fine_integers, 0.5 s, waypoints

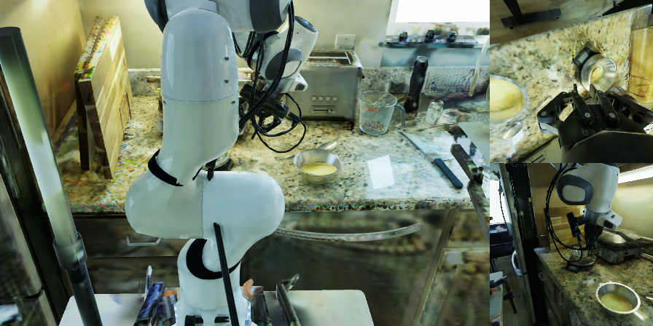R 525 -87 135, 11 38 -92, 30 87 40, 34. Camera -580 -50 804, 82 -2 -57, -3 -100 0
52532,-8683,13496,5031,29859,6217,3409

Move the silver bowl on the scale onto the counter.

53463,-5041,12827,5209,29601,6341,3431
